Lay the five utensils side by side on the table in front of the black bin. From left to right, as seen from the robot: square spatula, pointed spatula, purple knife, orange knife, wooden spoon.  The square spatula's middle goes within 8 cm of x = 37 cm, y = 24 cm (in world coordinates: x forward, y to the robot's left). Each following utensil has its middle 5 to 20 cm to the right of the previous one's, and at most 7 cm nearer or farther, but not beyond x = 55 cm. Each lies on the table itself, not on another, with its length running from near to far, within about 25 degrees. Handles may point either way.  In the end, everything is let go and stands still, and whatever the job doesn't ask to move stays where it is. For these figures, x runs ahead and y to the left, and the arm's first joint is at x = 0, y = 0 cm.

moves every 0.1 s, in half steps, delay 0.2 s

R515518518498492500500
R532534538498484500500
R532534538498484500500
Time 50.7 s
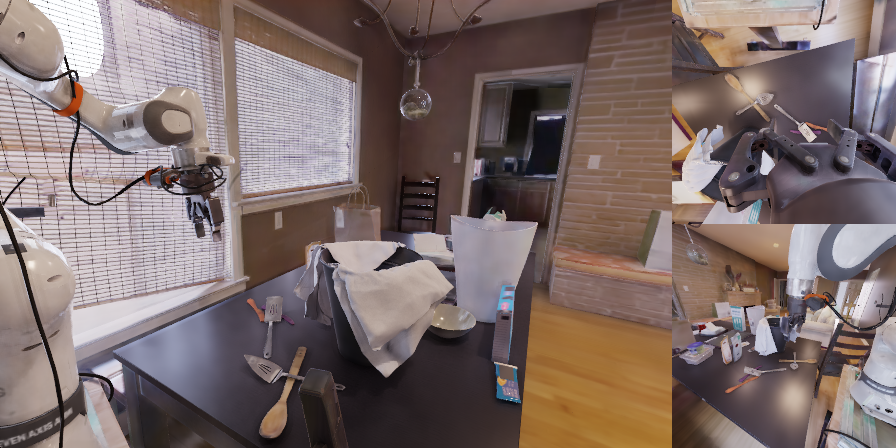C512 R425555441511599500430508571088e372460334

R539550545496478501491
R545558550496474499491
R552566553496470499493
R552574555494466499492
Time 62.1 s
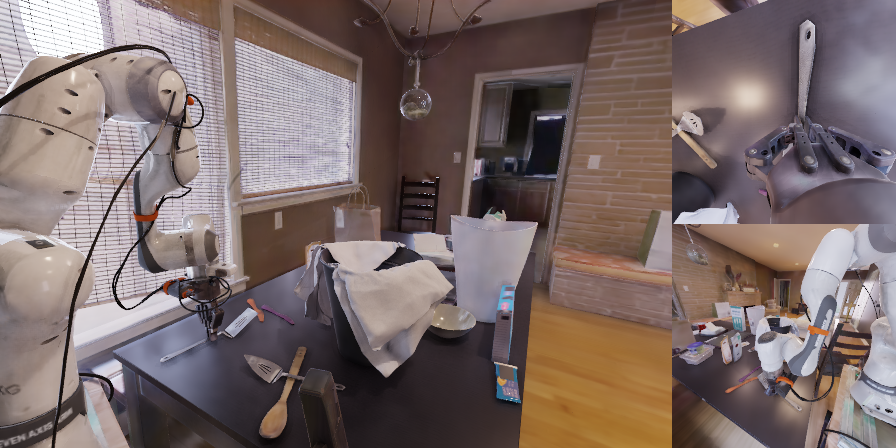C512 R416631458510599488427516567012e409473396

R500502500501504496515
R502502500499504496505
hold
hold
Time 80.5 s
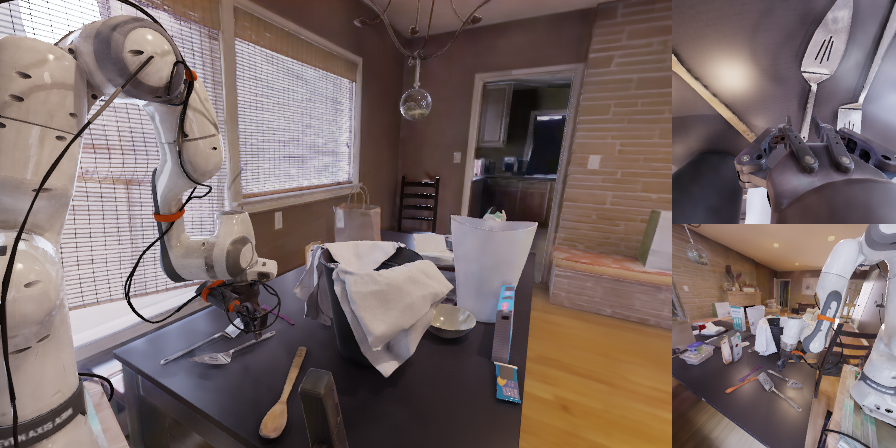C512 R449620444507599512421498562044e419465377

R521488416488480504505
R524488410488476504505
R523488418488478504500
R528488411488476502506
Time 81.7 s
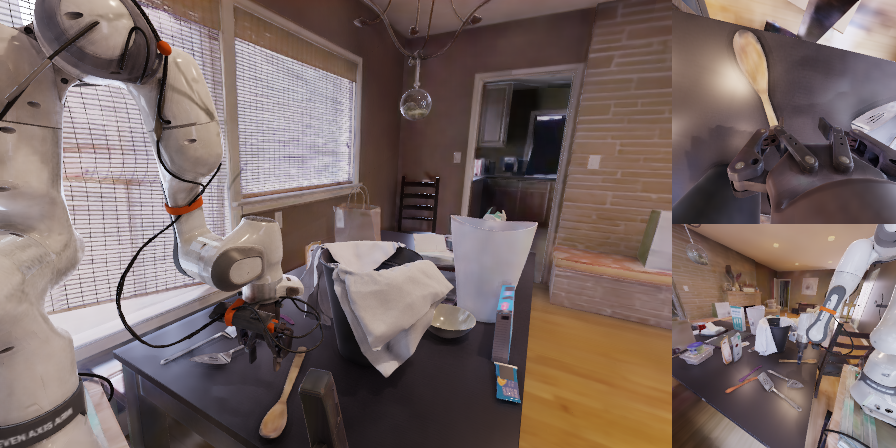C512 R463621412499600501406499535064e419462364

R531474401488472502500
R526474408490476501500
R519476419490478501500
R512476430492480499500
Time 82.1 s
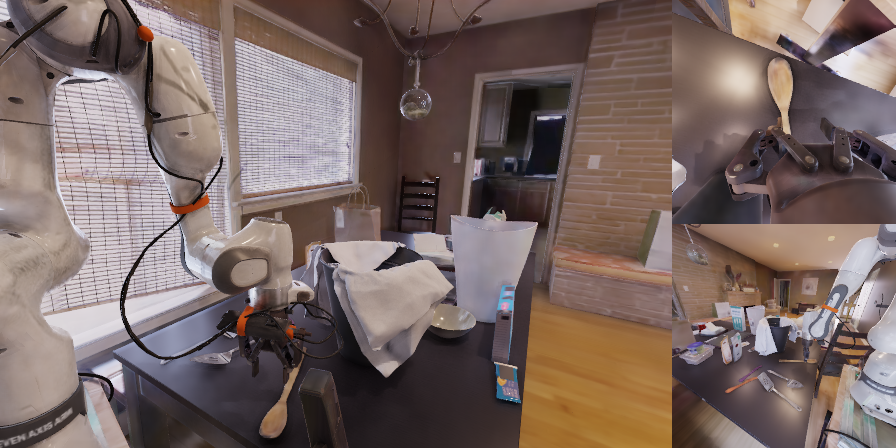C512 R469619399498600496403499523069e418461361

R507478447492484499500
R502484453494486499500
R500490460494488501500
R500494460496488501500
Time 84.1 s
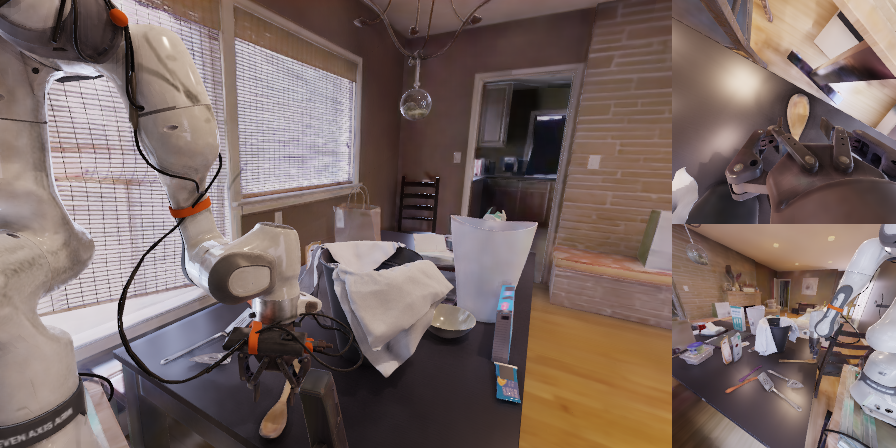C512 R473619385498600491400499509069e417460357

R500496500
hold
hold
hold
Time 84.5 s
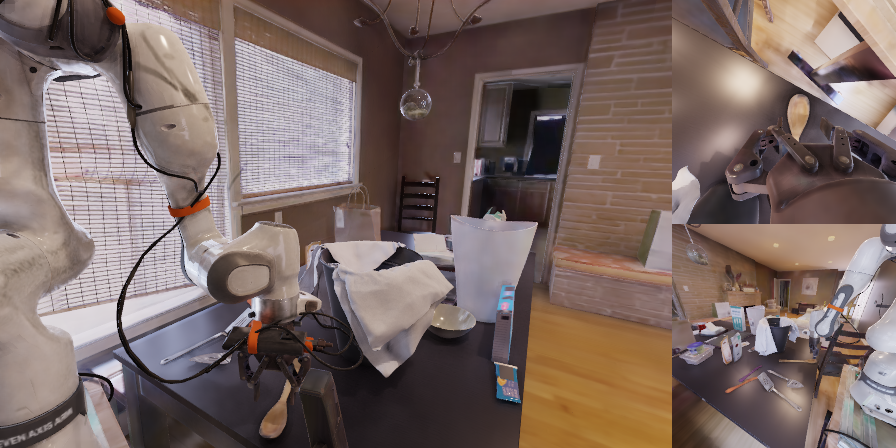C512 R473619385499600491400500509069e416460357

hold
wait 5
R498526500
R498550498
R497568496
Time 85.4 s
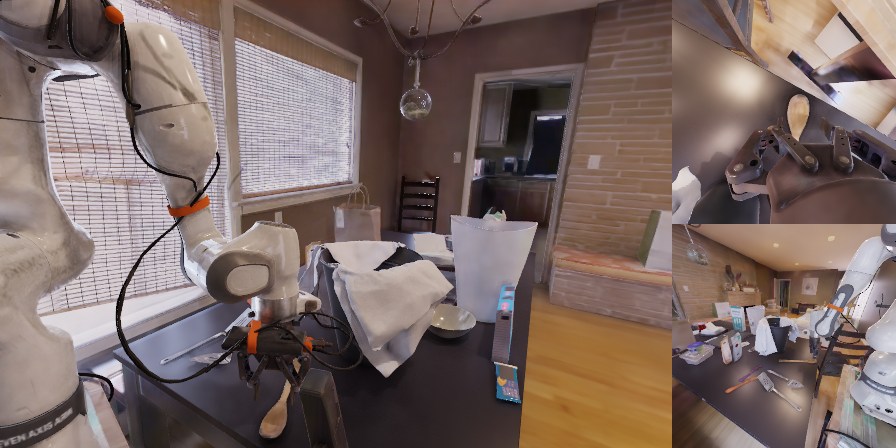C512 R473619384499600491400500509069e418460357

R497578496500506502500
R498574500501506504500
R505562503501506504500
R509546507500504502494
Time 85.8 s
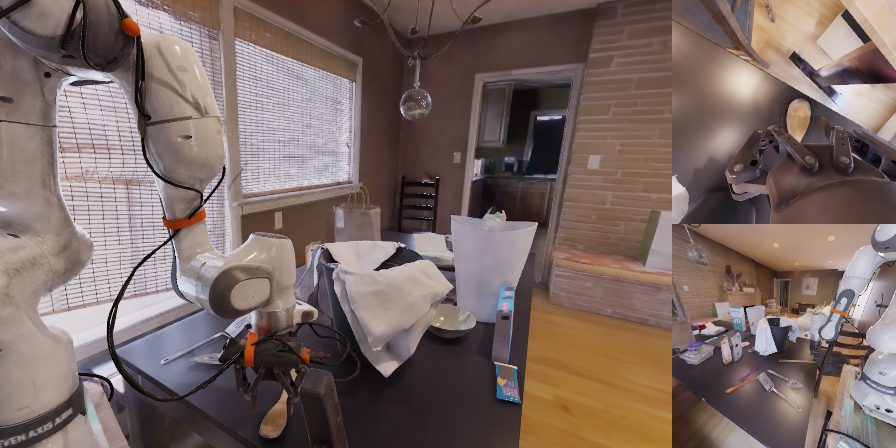C512 R472626383500600491400500508069e424462357

R511532509500504500494
R509522507498504500489
R509518505498504500494
R507516505498504500488
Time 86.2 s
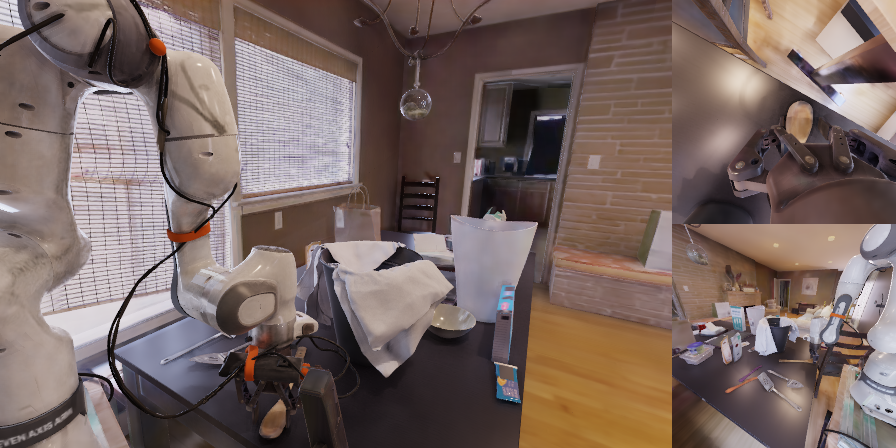C512 R472630383499600492400499509062e430465358

R506516501498504500493
R504514501498504500488
R504512501500502500494
R502508502500500500460
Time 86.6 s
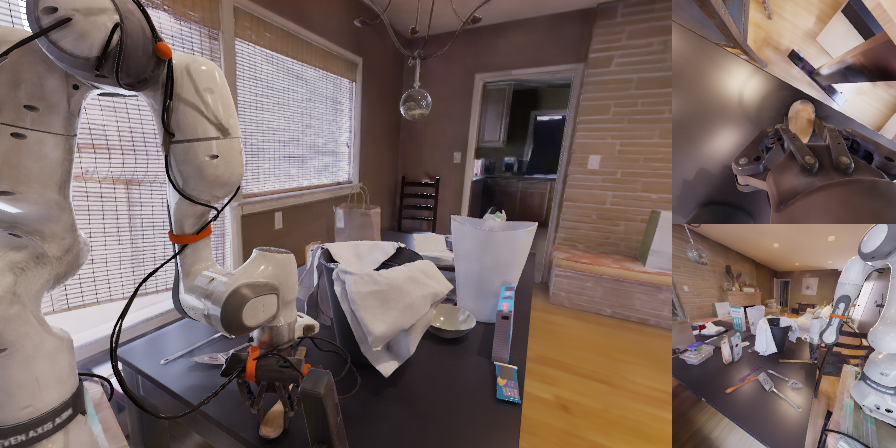C512 R473631383499600491401500510048e431466359

R500508500500500502460
R498498500500500502460
R498488500
R498474500
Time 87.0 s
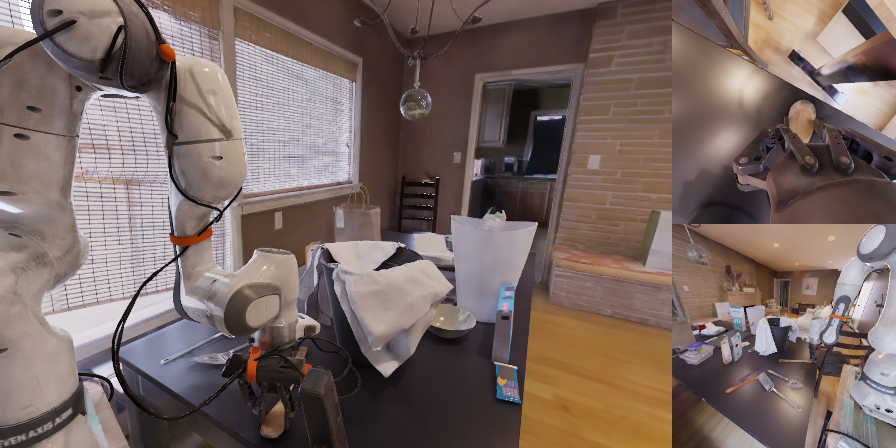C512 R473631384499600491400500510047e431466359

R498458498
R499448494
R498438488
R496446482
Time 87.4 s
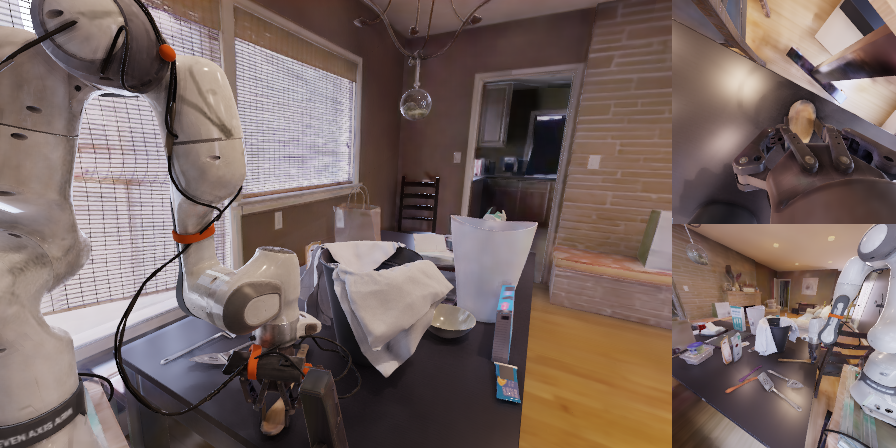C512 R474629386498600493401499512047e429465358

R491458481
R487470480
R485476480
R485480480
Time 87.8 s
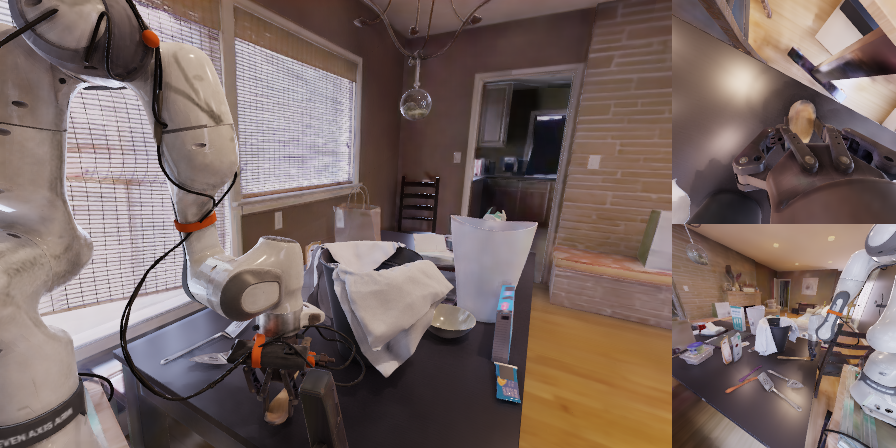C512 R475626386499600492401500512047e426463358

R487480482
R492480485
R496482488
R499488494
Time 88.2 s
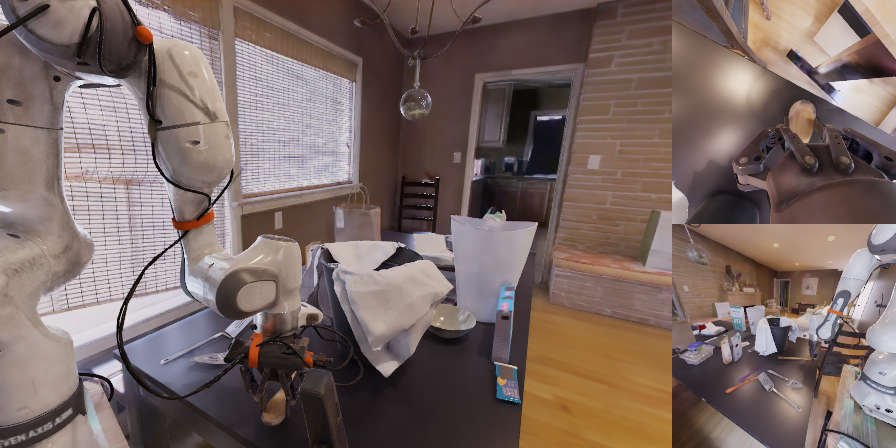C512 R473625384498600492401499511047e424462357

R500494498
hold
R501504504
R503506504
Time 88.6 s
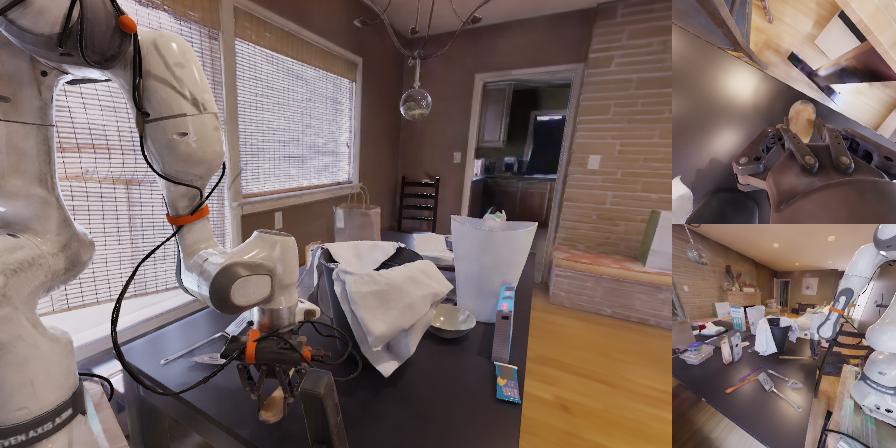C512 R473622383499600491400500510047e421461357

R503506504
R503506504
R503506504
R503506504
R503506504
R503506504
R505504503
R505502503
R504502501
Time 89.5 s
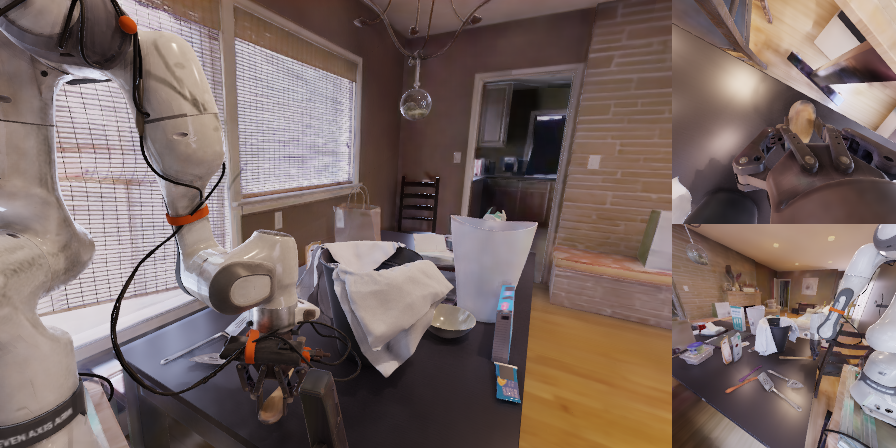C512 R473623383498600491400499510047e421461357

hold
hold
hold
hold
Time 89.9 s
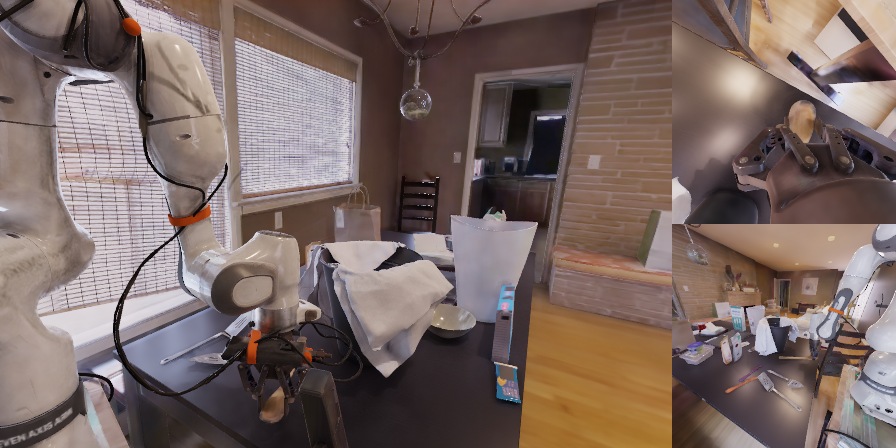C512 R473623384498600491400499510047e422462357

R501494480500514498490
R502490459500528498490
R504490443500540498490
R503492435500548498490
R505494435500550498490
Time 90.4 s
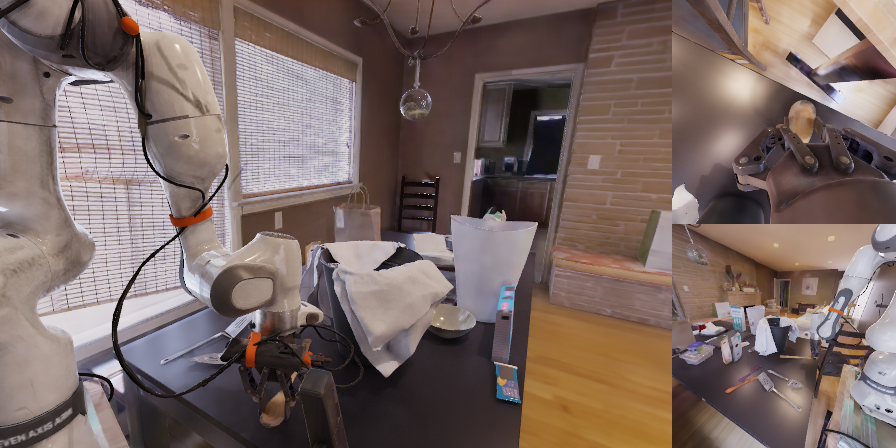C512 R475623379497600491402499522047e422462356

R508496438500552498490
R520500453500552498490
R529504464500552498490
R543508490500552498490
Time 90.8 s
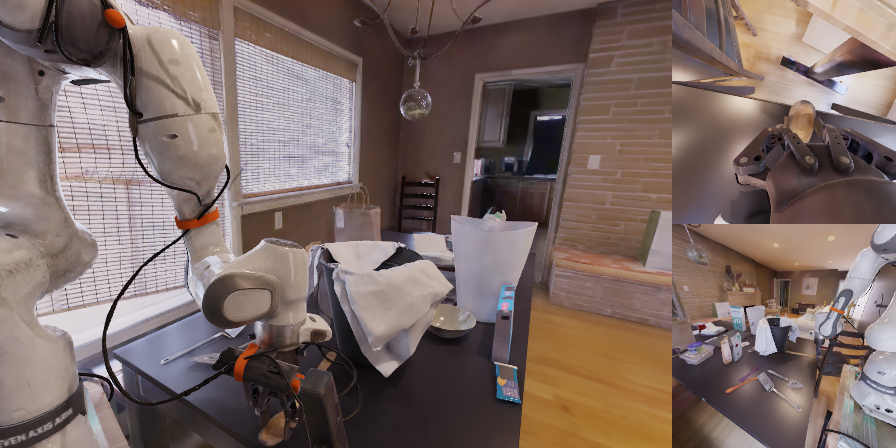C512 R477624370495600492409499542047e423462354

R552514513500552500490
R551520533500544502490
R544524542498534502490
R537524545499526504490
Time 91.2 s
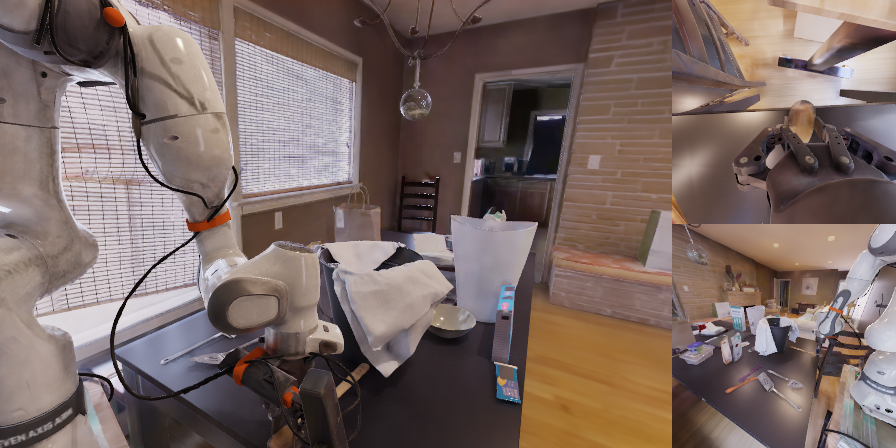C512 R484624369495600494422500563047e427463353

R523520535499518504490
R516518528499512504490
R511516521499508504490
R509514519498506502490
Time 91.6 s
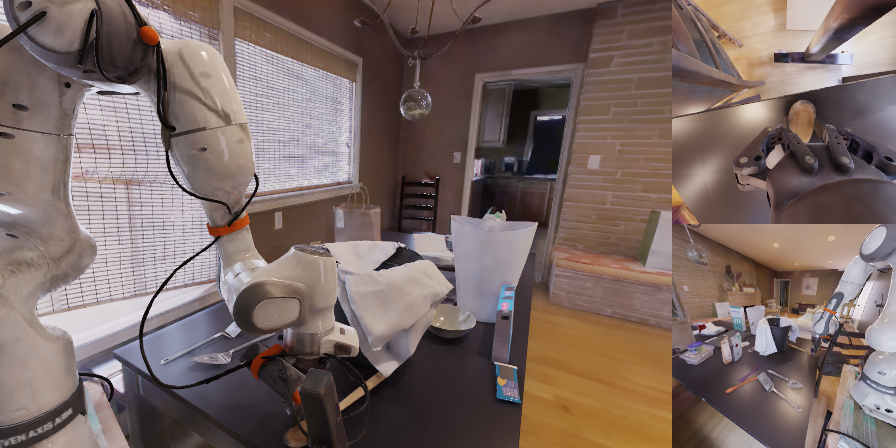C512 R489627374495600495428500570047e432466354

R507514519498506502490
R504512518
R502514514
R500516512
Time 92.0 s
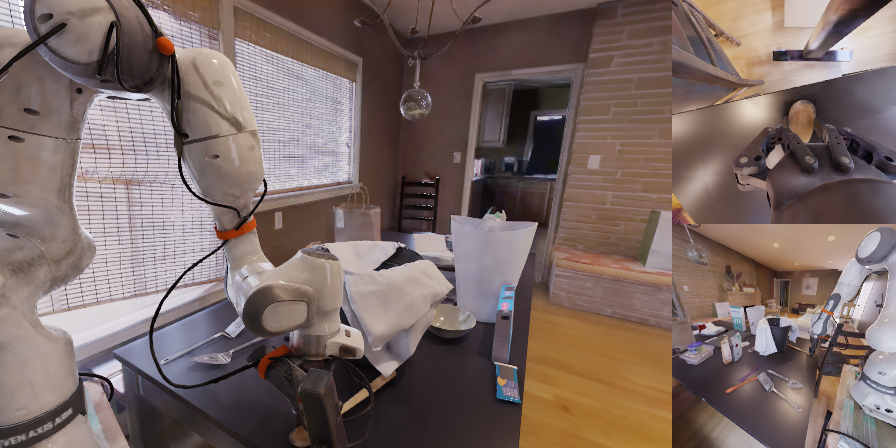C512 R491629376494600495430499571047e435468355

R499518510
R499514508498502502524
R499510506498502500524
R501504506498502500524
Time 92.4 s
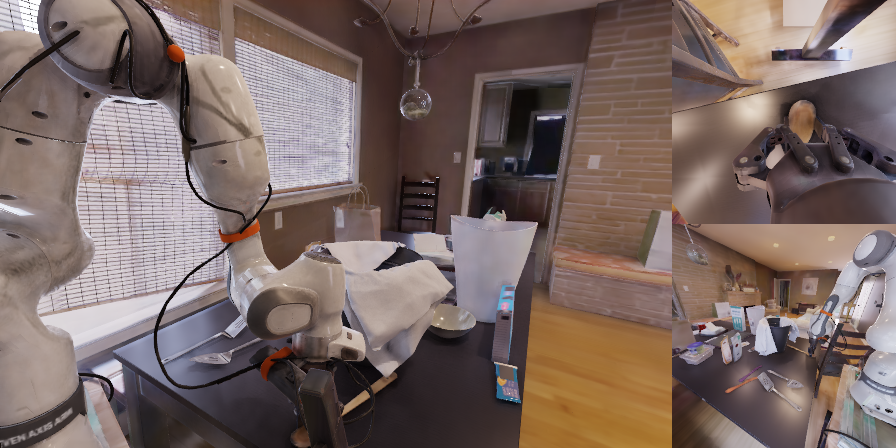C512 R491631377493600495430499571047e437469356

R499502504498502500517
R499502504498502500508
R497502505
R497502505
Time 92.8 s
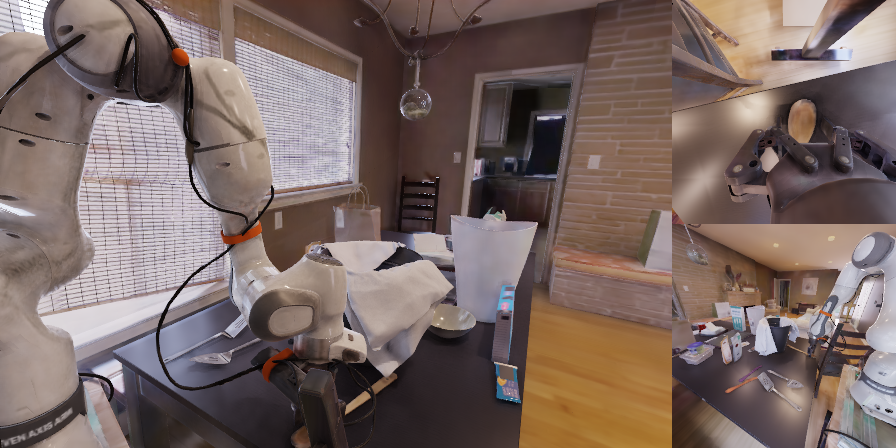C512 R491631377493600495430499572071e438470356

R496502503
hold
hold
hold
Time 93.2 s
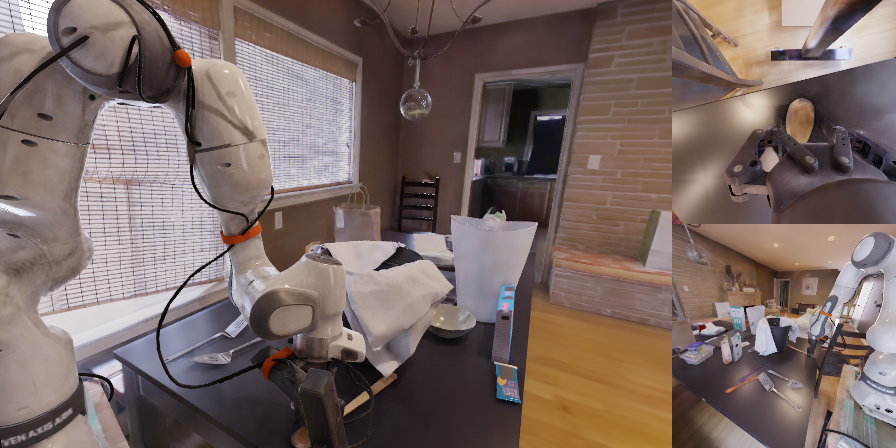C512 R491632378493600495431499572071e438470357

hold
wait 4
R500476500
R502454502
R487426526500508498500
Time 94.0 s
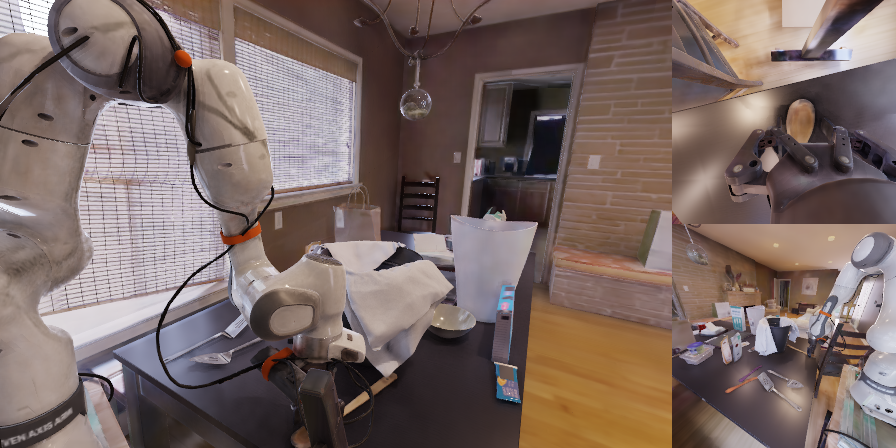C512 R491631377493600494431499572071e436469357

R473402550502516498500
R455406567503524495500
R440420575503526495500
R430436574503528495500
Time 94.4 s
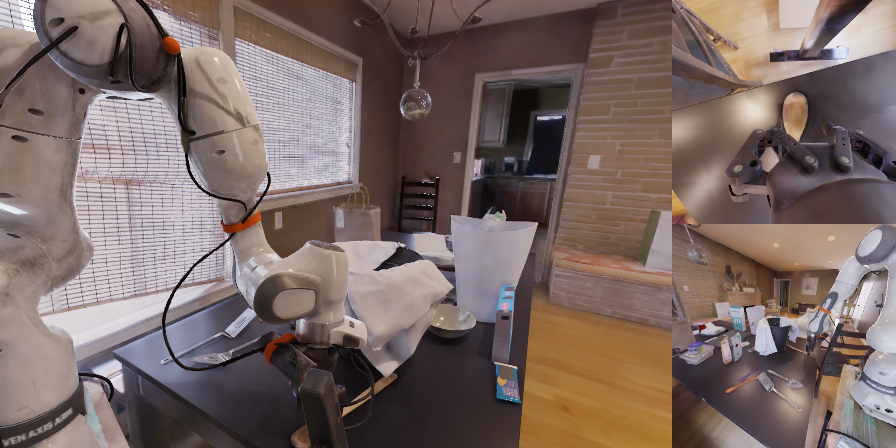C512 R491623383492600495435499576071e431466358

R440458551502522498500
R444466550502524498493
R447468554501528496493
R442468565503532495495
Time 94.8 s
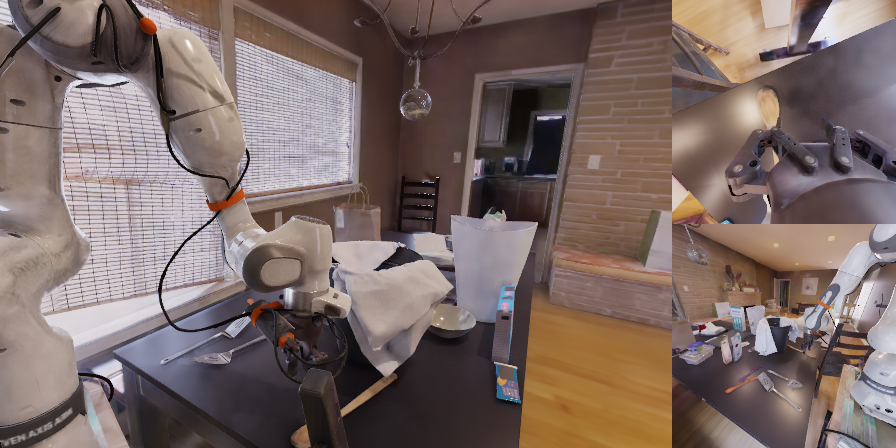C512 R483616395494600496445500584067e422462360

R451472551503524495500
R451470555503526495500
R451470557503530495500
R449470568503534495500
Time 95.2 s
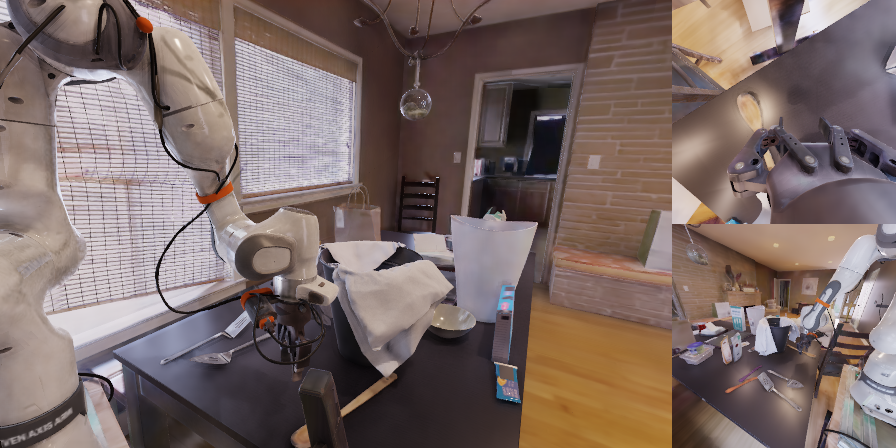C512 R477614404494600497455500589065e418461362

R457474550501526496500
R457476554501526496493
R458476558501530496493
R455476567501534496494
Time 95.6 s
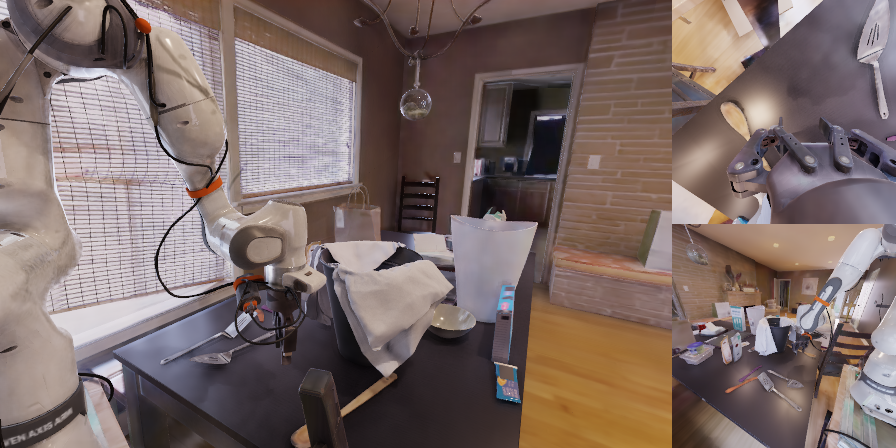C512 R472612414496600499468500595064e415460364

R456474577501536496500
R457474583501538496500
R463474580501536496500
R467478581501536494493
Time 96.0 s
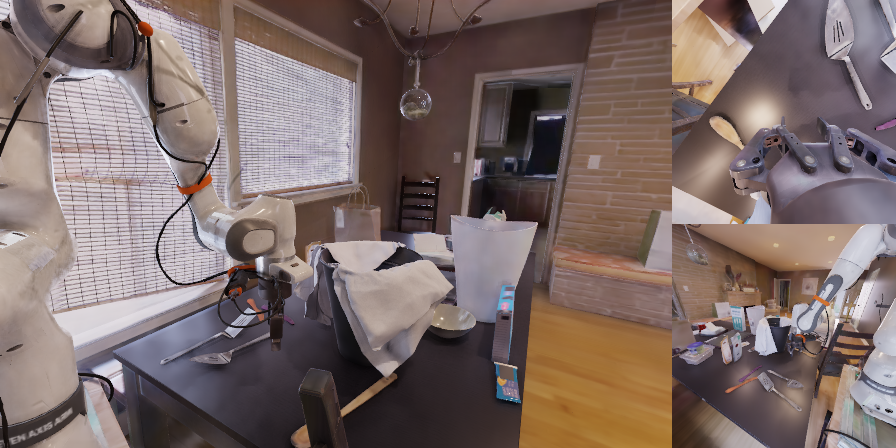C512 R465609427498600500488500599057e412460366

R469482583499536494493
R473486579499534496495
R473492584500534498500
R476496590500536498500
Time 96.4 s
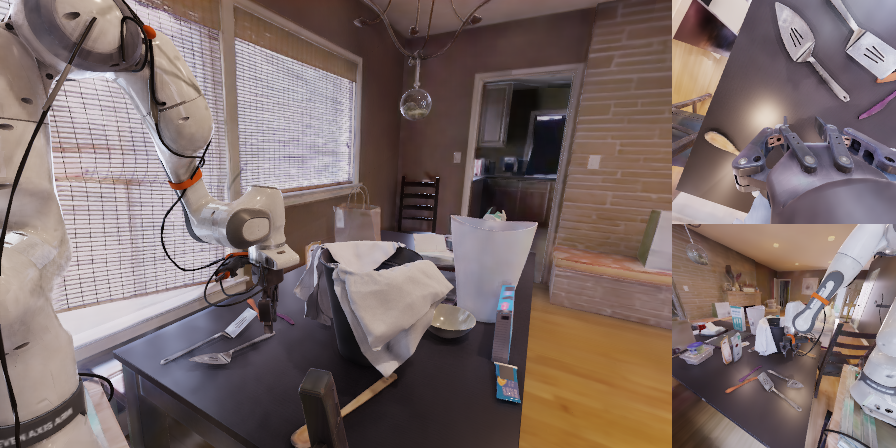C512 R460606439502600500505500600050e412460369

R478498590500534500500
R481502596500536500493
R485504599500536500493
R488506601500536500494
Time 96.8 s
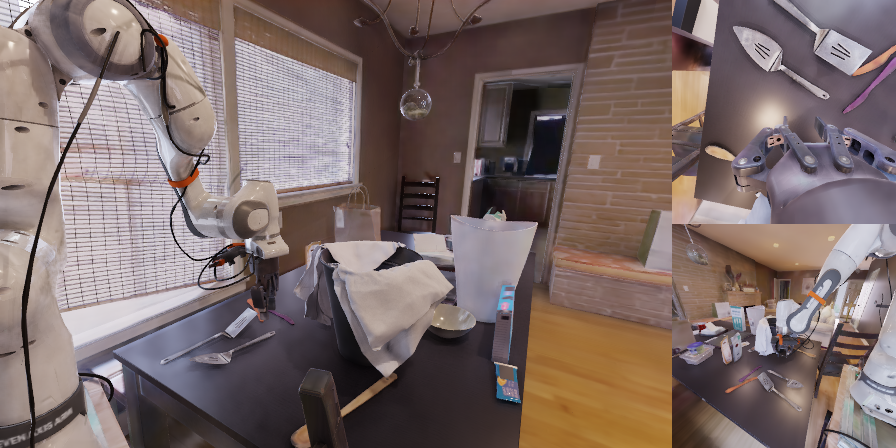C512 R457605450504600500521499598050e413462372

R494510602498534500500
R498514603498534500500
R502516599498532498500
R506524598498532500500
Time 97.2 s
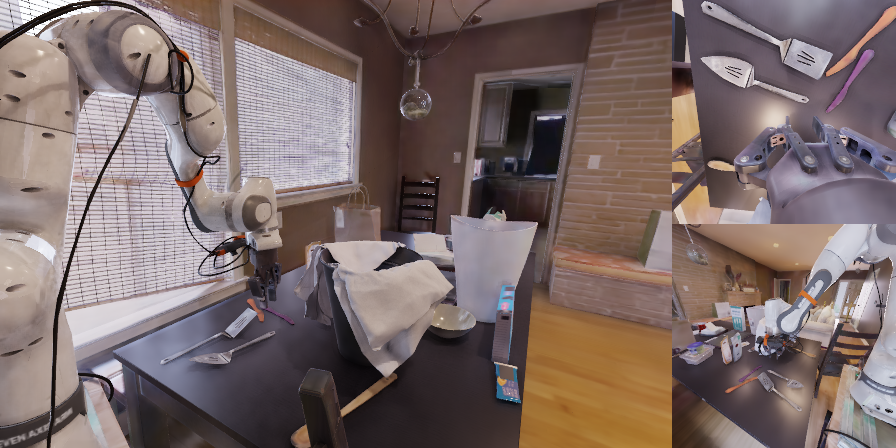C512 R455604464505600499538499593044e418466379

R510528600498532500500
R512528587498526500500
R515534583498524500500
R518538574498522500500
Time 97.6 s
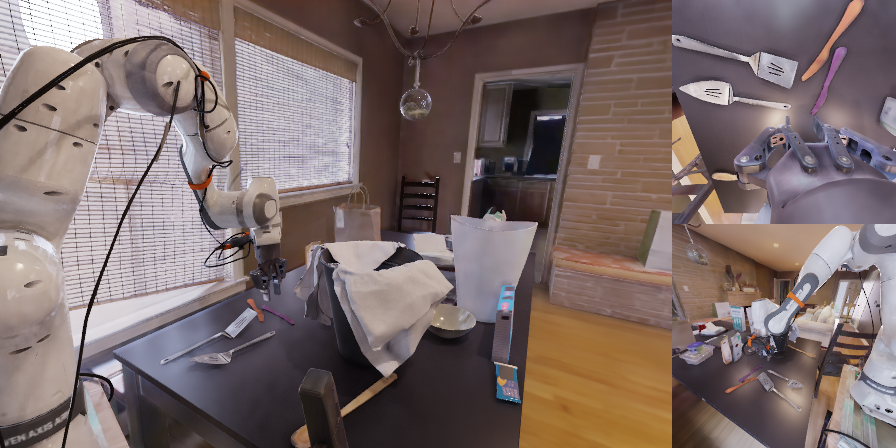C512 R456606477507600497552499585044e422471387

R517540566498520500500
R514536557498516500500
R510536543498512502500
R508534531498510502500
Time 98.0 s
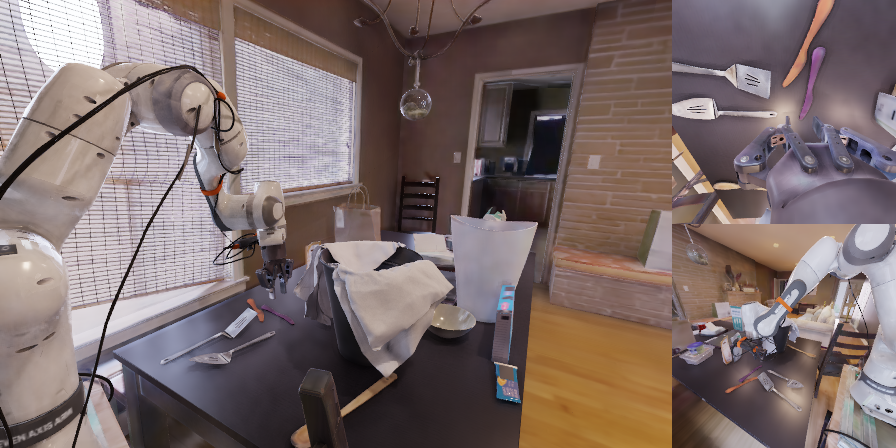C512 R459611487507600496561499579044e425478395

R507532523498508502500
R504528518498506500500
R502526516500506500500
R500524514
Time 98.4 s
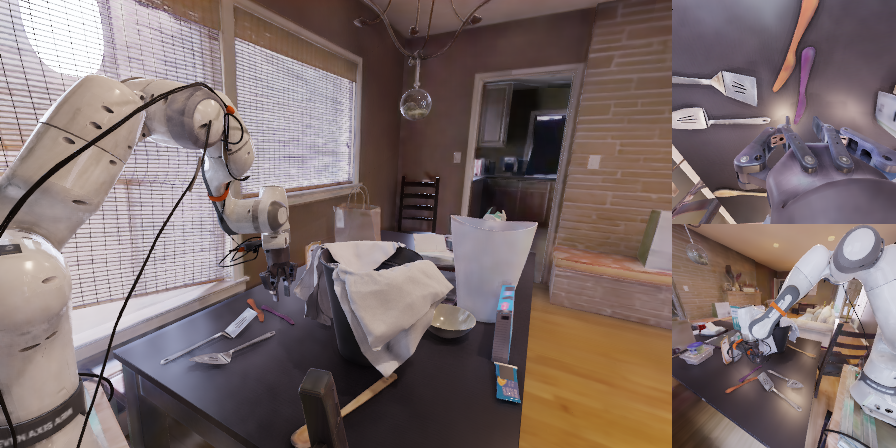C512 R460614490507600495565499576044e427483399

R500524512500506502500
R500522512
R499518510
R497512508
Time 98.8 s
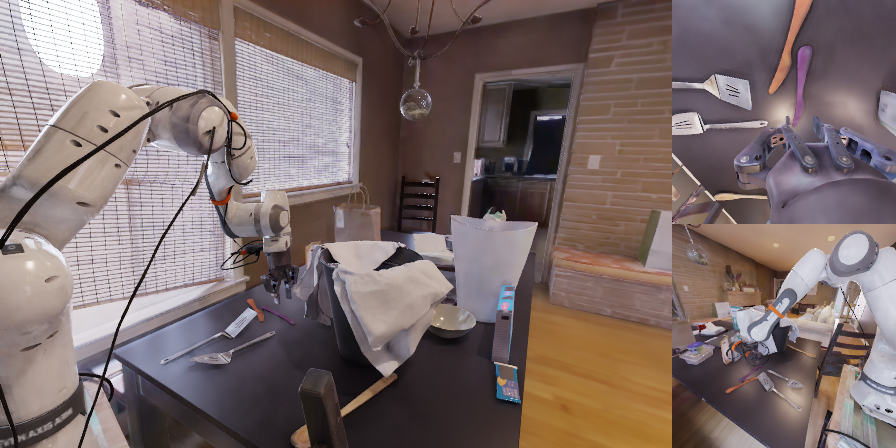C512 R461617491507600494567499575044e428485401

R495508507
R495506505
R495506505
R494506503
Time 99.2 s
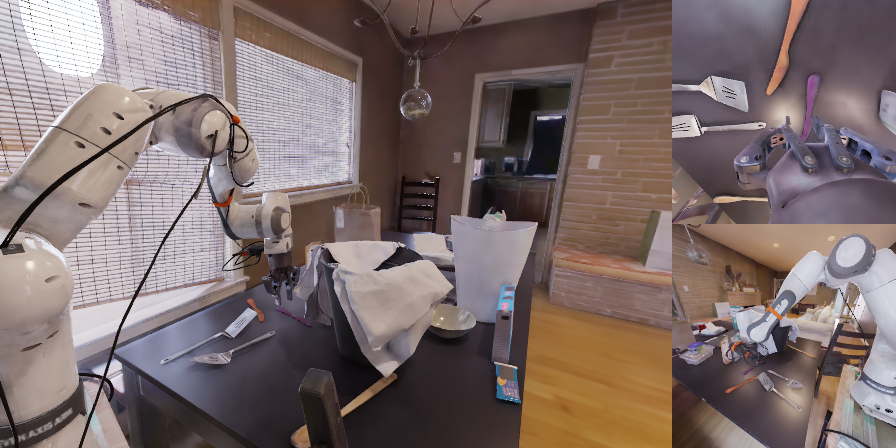C512 R461617492507600495567499574044e428485401

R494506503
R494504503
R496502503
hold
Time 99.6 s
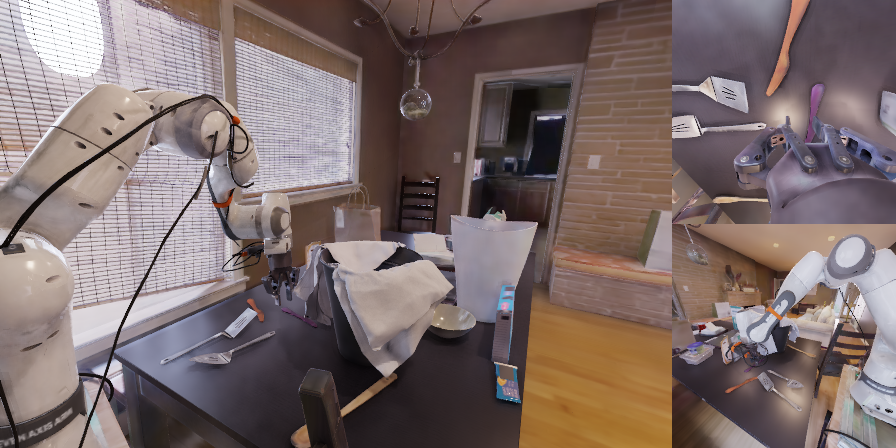C512 R461618492507600494567500575044e428486402

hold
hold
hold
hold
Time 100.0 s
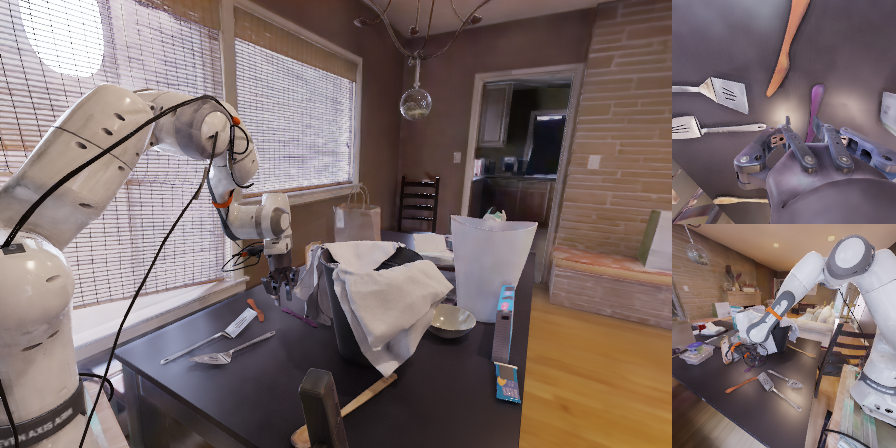C512 R461618492506600494567500574044e428486402

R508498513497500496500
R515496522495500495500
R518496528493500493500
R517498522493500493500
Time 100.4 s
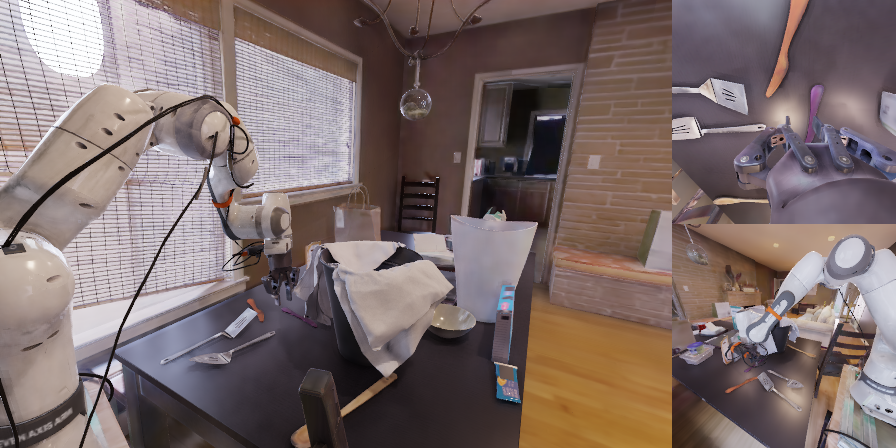C512 R461618494507600494567499574044e428487403

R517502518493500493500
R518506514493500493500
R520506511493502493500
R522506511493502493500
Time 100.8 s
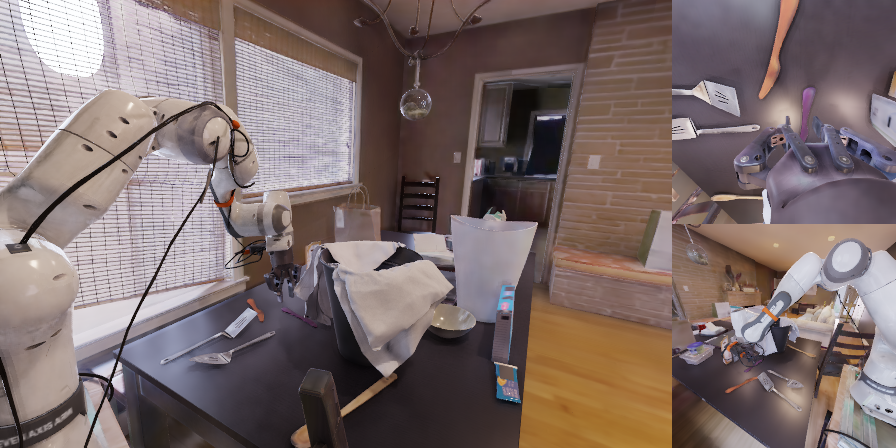C512 R462617497509599493567499574044e427489405

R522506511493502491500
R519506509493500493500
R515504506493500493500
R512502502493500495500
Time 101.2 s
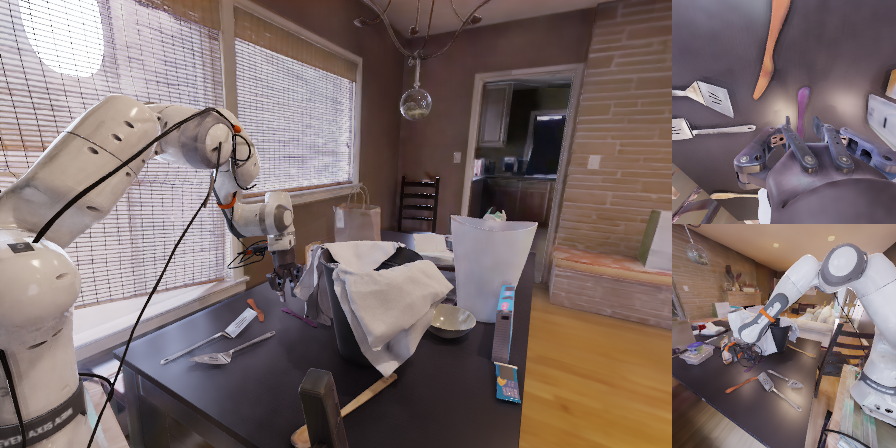C512 R464618499510599491567499574044e427491407

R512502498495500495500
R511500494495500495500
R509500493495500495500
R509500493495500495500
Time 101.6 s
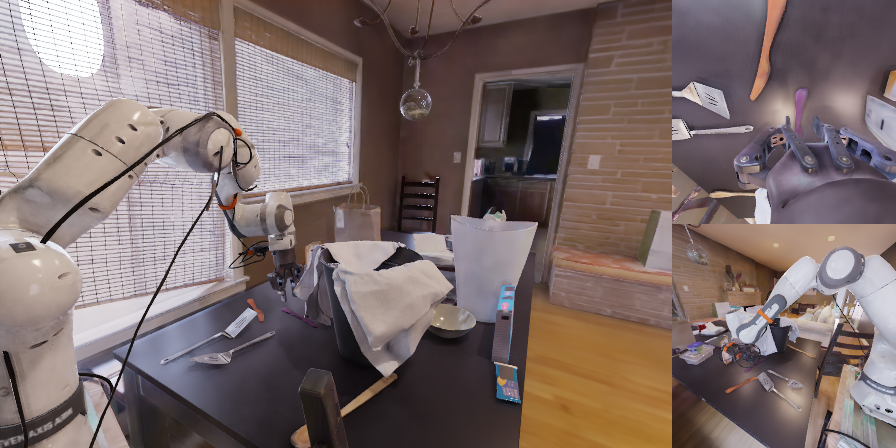C512 R465619500511599490567500574044e427493408

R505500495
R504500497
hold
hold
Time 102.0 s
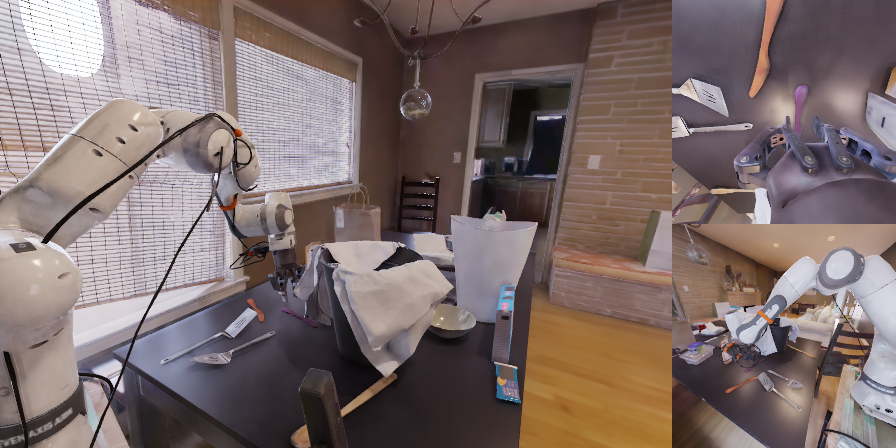C512 R466618499513598489567500574044e427493409

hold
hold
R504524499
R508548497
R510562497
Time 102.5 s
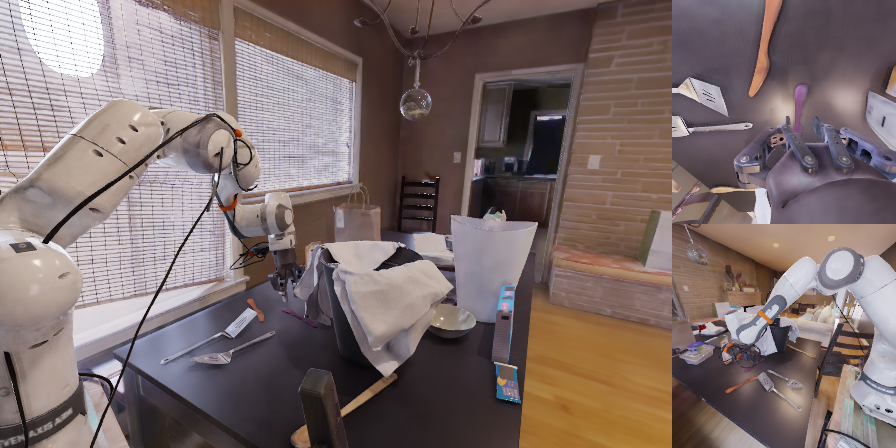C512 R466619499513598488567500574044e427494409

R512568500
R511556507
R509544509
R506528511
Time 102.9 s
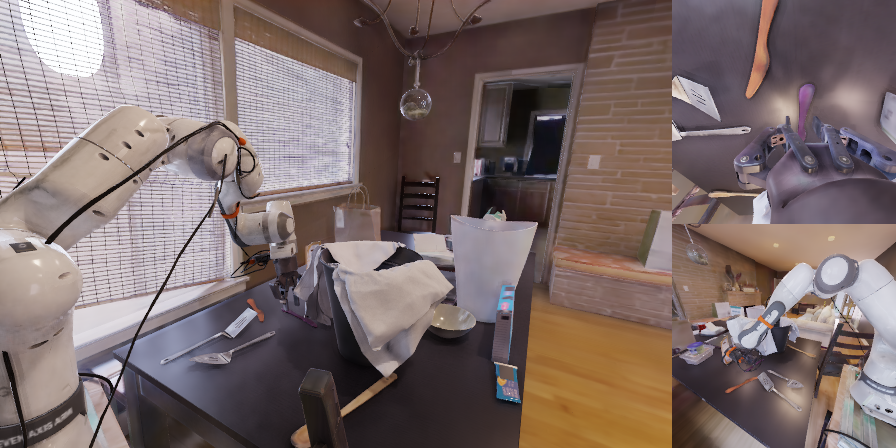C512 R467628497513598486567502574044e428497411

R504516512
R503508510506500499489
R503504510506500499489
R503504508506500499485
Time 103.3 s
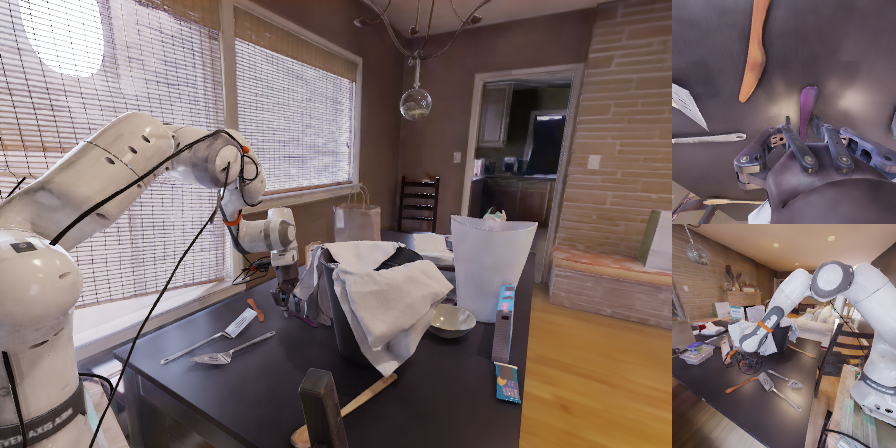C512 R467631497513598486567502574042e429500412

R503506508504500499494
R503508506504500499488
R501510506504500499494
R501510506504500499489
